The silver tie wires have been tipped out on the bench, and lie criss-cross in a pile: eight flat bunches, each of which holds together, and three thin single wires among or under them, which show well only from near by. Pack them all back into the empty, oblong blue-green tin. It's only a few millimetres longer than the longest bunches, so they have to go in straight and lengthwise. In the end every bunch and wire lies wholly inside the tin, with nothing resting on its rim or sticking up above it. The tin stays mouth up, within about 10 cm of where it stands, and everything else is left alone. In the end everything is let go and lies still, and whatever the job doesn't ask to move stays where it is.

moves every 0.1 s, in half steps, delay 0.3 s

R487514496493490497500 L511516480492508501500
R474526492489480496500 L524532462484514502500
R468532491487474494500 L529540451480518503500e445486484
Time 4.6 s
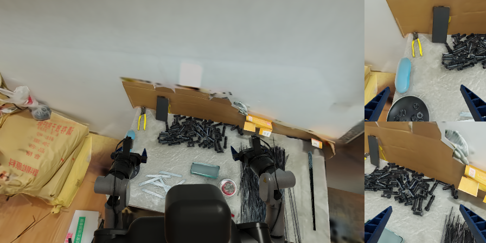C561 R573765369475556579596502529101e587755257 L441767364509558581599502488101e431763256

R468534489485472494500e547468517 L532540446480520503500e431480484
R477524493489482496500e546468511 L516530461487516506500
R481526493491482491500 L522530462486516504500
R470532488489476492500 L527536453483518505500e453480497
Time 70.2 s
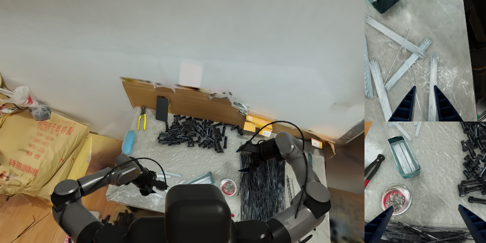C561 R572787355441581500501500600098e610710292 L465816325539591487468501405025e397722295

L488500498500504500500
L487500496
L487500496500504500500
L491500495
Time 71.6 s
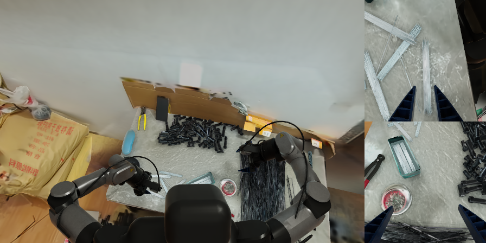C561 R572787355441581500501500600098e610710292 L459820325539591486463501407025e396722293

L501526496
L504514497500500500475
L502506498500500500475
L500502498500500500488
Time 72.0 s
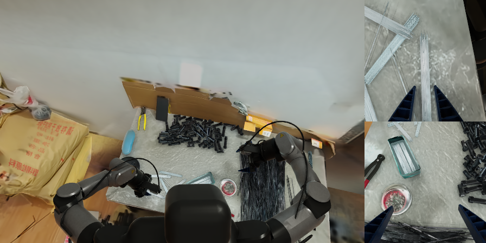C561 R572787355441581500501500600098e610710292 L459826324539591485464500407025e398726293

L502502498500500500489
L502502498500500500489
L499502496500500500489
L499482496
L499462496
L509444503500500500490
L517434507500496498490
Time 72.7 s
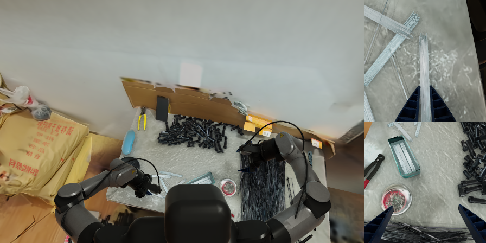C561 R572787355441581500501500600098e610710292 L459826324539591485464500407013e397726293

L523454507502494498490e491490497
L521480505502492498490e497502496
L520494499500492498490
L518494501
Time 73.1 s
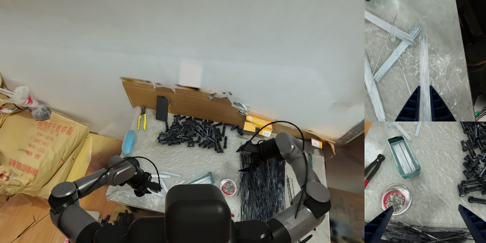C561 R572787355441581500501500600098e610710292 L460817324539591486467499406013e395722293

L518494499500496500490
L518492501
L518494501500496498490
L516494501
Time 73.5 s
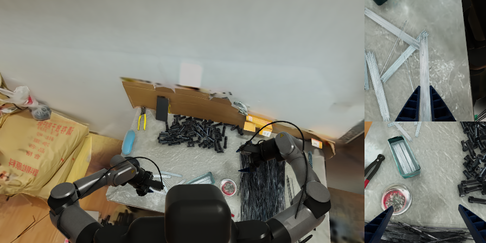C561 R572787355441581500501500600098e610710292 L463816325540591488472499404013e395722292

L512496498
L508496499
L506496499
L506496499
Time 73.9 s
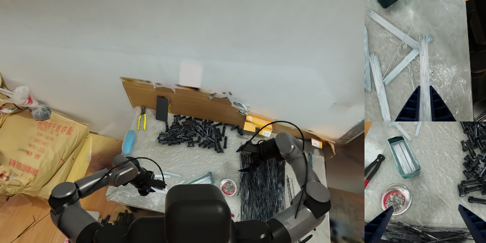C561 R572787355441581500501500600098e610710292 L465815325541591489475499403013e395722293

L506496499
L504496501
hold
hold
hold
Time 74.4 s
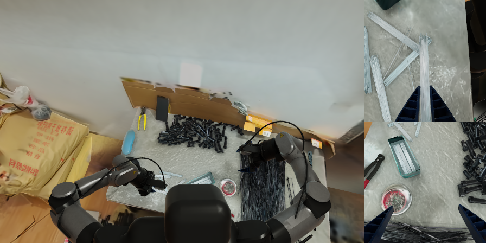C561 R572787355441581500501500600098e610710292 L465815325541591489475499403013e396723293

hold
L529500506504490497490
L559500513507480495490
L575500511509478495490
L570502507509478495490
L555500504507484495490
L556502506507484495490
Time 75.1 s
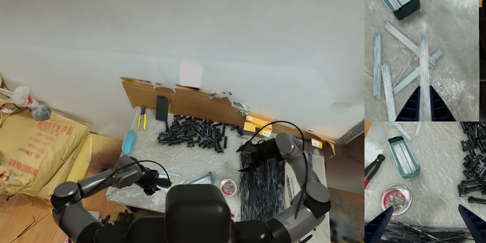C561 R572787355441581500501500600098e610710292 L473814328543590497485504401013e397724294

L564502510508480497490
L566500506507482495490
L564500508510482496490e537550490
L564502510510478496490e547558487
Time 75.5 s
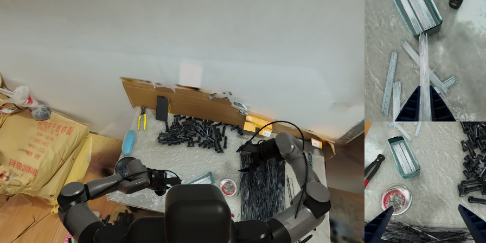C561 R572787355441581500501500600098e610710292 L486814331546588509500510401013e402729294

L570500507507480495490
L566500510508480497490
L567500514510478498490
L560504511508480499490
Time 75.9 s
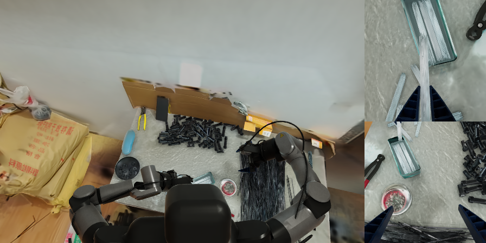C561 R572787355441581500501500600098e610710292 L499814333546586522515517403013e410739294

L535506505504488499490
L525508504504490501490
L523508507505488503490
L529506502502490502490
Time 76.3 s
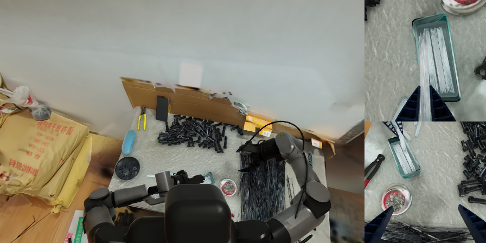C561 R572787355441581500501500600098e610710292 L513813336544583534529522407013e422747293

L521508503502492502490
L515508504502494502490
L510508502502494502490
L507508503
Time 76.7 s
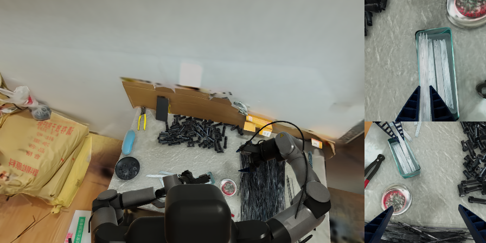C561 R572787355441581500501500600098e610710292 L518813337541582539535525410013e428750292

L506508499500496500490
L506508501
L506508501500496502490e512494512
L504508501e511490517
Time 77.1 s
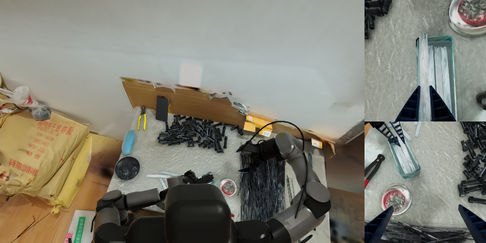C561 R572787355441581500501500600098e610710292 L522813338540582542538527411013e432751292

L501504504
L498504502
L496506503
L496506503
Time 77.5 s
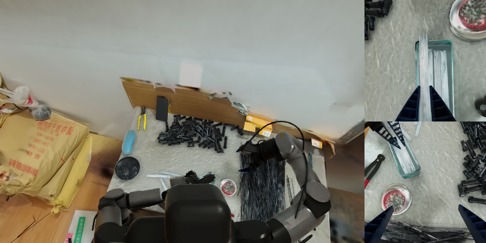C561 R572787355441581500501500600098e610710292 L523813338539581543540527412013e434750293

L494506501
L496506501
L496504501
L496502501
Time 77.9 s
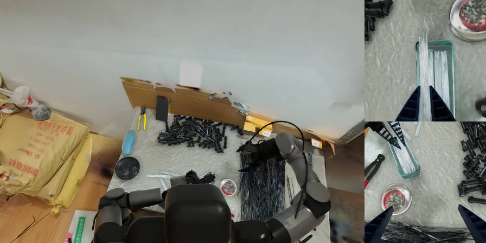C561 R572787355441581500501500600098e610710292 L523813338539581543539527412013e434750294

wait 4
L500510500500498500490
L500520500
L497526496
L495526497
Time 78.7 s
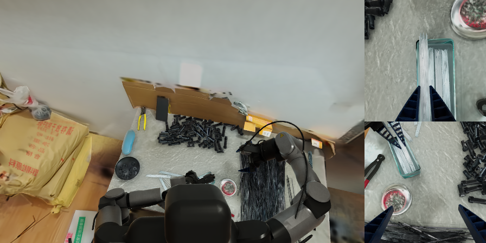C561 R572787355441581500501500600098e610710292 L523814338538582543540528412013e434750293

L493522495e498492510
L491518495499498504490e500488516
L492510501
L500508502499500504490
